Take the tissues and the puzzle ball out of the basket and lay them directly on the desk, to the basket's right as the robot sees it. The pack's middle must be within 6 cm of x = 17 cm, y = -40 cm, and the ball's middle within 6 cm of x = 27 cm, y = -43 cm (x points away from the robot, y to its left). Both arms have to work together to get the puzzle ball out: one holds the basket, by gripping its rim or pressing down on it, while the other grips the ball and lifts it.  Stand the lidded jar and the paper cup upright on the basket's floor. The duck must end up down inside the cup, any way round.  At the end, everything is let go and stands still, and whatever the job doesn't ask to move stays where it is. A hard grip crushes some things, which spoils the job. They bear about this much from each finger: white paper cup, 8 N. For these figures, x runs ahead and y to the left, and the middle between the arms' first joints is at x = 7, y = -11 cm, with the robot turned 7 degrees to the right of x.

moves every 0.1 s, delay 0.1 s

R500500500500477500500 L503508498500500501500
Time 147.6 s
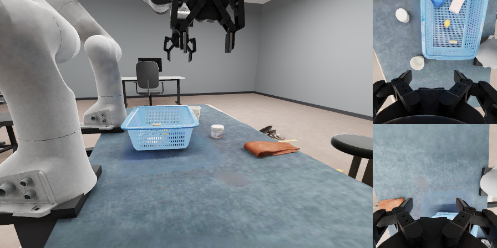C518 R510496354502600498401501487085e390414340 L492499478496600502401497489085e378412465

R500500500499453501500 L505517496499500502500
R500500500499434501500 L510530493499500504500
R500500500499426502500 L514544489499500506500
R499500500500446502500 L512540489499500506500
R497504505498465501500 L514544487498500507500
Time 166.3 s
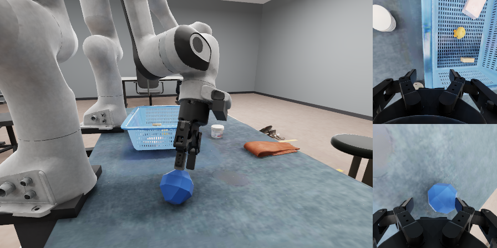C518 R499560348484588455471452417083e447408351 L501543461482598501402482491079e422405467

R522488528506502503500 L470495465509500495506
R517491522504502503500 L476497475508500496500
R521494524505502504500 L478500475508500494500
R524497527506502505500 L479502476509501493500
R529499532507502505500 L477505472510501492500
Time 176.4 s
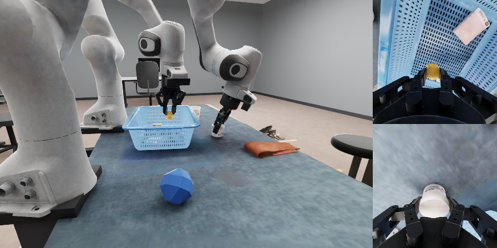C518 R532567438469594514457499410050e481431369 L482548447491598516413500451026e407405461

R496452498500494499490 L501476543501475494490
R495453497501493499490 L500480536501480495490
R491454490501491499490 L501482532501481495490
R486458481501488499490 L502484529501482495490
R482461473501487499490 L503485529501481496490
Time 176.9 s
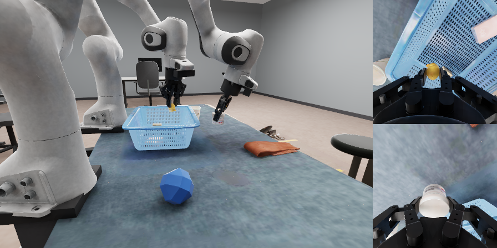C518 R531551438468594512463499407050e475425367 L485543458492599512428503431026e401405463

R483471474501489499490 L501486524502485497490
R476475470501489499490 L503486524502485497490
R470478468501488499490 L506485523501484496490
R465478464501487499490 L509483524501483496490
R470483470501489499490 L508484520501486496490
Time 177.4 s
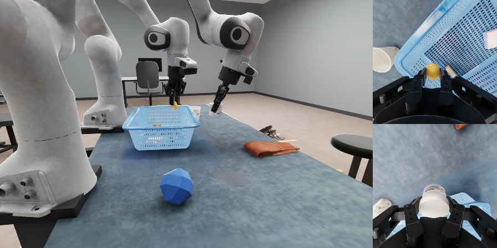C518 R525542429466594508475499403050e467418363 L487542465492599510442503419026e401405462

R465485472501488499490 L510484520501485497490
R459488475501487499490 L512484520501483497490
R454490475501486499490 L515484522501482497490
R449493483501486498490 L517485523500481497490
R447495491501486498490 L519487522500481498490
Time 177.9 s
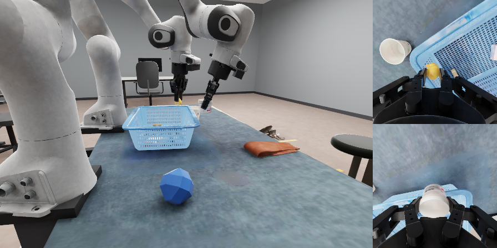C518 R512538422464593503489499401050e456412360 L492539472495600508458505409026e402405462

R446496498501486498490 L519489521499480499490
R460498499501489497490 L514493515499485500490
R463502505501489497490 L515495514499486500490
R464505510501489497490 L516495515499485500490
R461509516502489497490 L519494517499483499490
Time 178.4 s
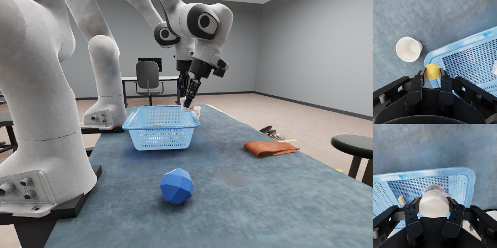C518 R496537424463593498501498400050e447409360 L497537477496600506476504403026e405405463

R470508514502491497490 L516495514499486499490
R470511516502491497490 L517496516499485499490
R471514517502491496490 L517497517499484499490
R468517522502490497490 L519497519499482498490
R474516518502492497490 L516497515499486498490
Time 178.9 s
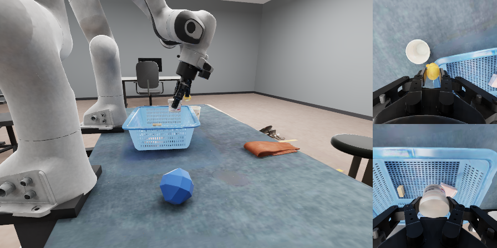C518 R484540431464593494513499401050e445409362 L503536483496600503494503400026e411404464

R474522520501492498490 L516499516499486498490
R476529521501492498490 L516501517499485498490
R475536524501491498490 L517502520500483497490
R482533519501492498490 L514502517500486498490
R486537515500492499490 L513506515500486498490
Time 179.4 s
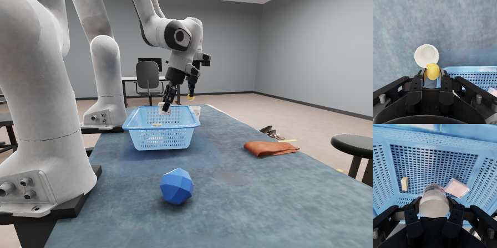C518 R474546439465593492522500403050e447411366 L507537488498600501512501401026e416404467

R491538511500491498490 L512509513500486498490
R495538511500491498490 L511511512500486497490
R497530510501493498490 L509508510500490498490
R499527510501495499490 L507506508500493498490
R502524508501496498490 L507504505500496498490
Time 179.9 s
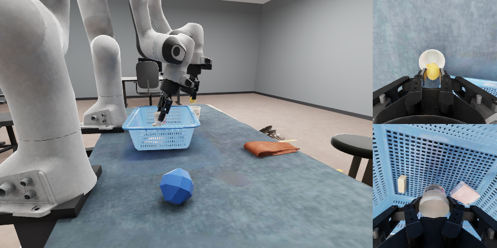C518 R470557441466593489530500405050e455415371 L509542492498600500524500403026e422405470

R504522507501497498490 L506502504500497498490
R504520507501497498490 L506502503
R504518507501497498490 L505501503
R504517507501498498490 L505499503
R504517508501498498490 L505497503
